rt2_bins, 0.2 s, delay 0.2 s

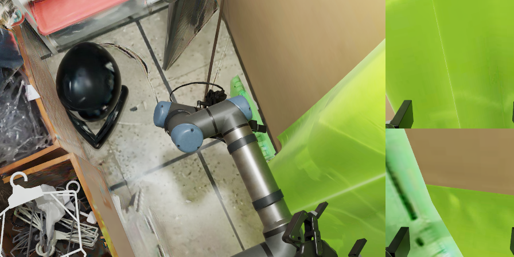R 413 -282 402, -43 -82 -39, -18 -34 92, 88. L 128 -240 942, 43 -84 -33, -90 -41 -15, 88. Camera 207 18 1808, 20 -9 -98, -39 -92 0

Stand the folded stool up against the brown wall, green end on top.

0 128 121 130 125 129 129 0 128 128 128 128 128 128 0
